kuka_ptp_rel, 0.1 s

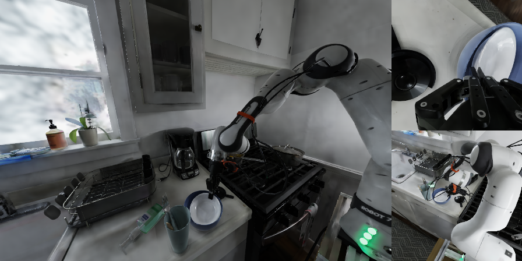R joints -3 30 40 -128 16 153 -6, 405 393 65, -21 39 -90, -38 82 44, 5. Camera 48 671 495, 85 -48 -22, -50 -87 -3

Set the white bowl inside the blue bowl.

PTP_REL {A1 0.24, A2 -0.04, A3 -0.20, A4 0.15, A5 0.00, A6 -0.20, A7 -0.01}
GRIP(0.0)
